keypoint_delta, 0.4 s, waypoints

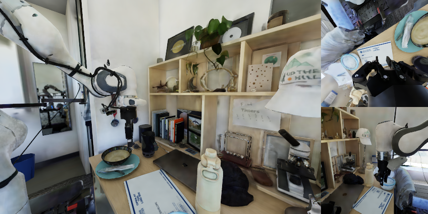R -141 228 494, 5 99 -13, -20 14 97, 36. Camera 482, 0 12 99, 100 1 0

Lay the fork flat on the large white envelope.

R439632593470503505501500498
